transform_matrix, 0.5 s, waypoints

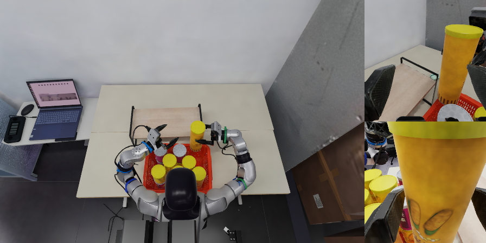R 312 -84 295, 15 98 -16, 99 -15 -1, 67. L 301 45 343, 61 -79 -6, -79 -61 1, 81. Camera -129 11 1174, 50 -2 -86, -3 -100 1
right matrix: 0.032 0.989 0.148 0.312 0.152 -0.151 0.977 -0.084 0.988 -0.009 -0.155 0.295; gripper: 0.067
left matrix: 0.043 -0.791 0.611 0.301 -0.038 -0.612 -0.790 0.045 0.998 0.010 -0.056 0.343; gripper: 0.081

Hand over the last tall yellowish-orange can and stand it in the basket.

right matrix: 0.013 0.997 0.070 0.269 0.143 -0.071 0.987 -0.102 0.990 -0.003 -0.143 0.243; gripper: 0.054
left matrix: 0.064 -0.650 0.757 0.297 -0.066 -0.760 -0.647 0.198 0.996 -0.008 -0.092 0.317; gripper: 0.082
